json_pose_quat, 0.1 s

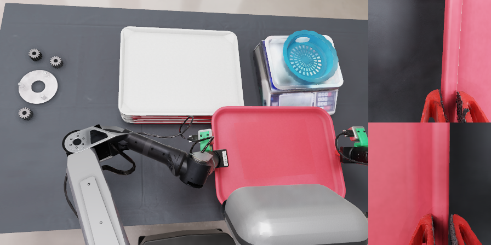R 291 -448 170, 28 -1 -96, -3 -100 0, 9. L 304 -9 166, 28 -44 -85, -1 -89 46, 9. Camera 183 206 1010, 27 -14 -95, -7 -99 13
{"right": {"position": [0.291, -0.448, 0.170], "rotation": [0.003, 0.990, -0.013, 0.142], "gripper": 0.009}, "left": {"position": [0.304, -0.009, 0.166], "rotation": [0.235, 0.962, 0.026, 0.137], "gripper": 0.009}}

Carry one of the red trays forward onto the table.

{"right": {"position": [0.278, -0.458, 0.166], "rotation": [0.004, 0.990, -0.015, 0.138], "gripper": 0.000}, "left": {"position": [0.291, -0.021, 0.163], "rotation": [0.237, 0.962, 0.023, 0.134], "gripper": 0.000}}
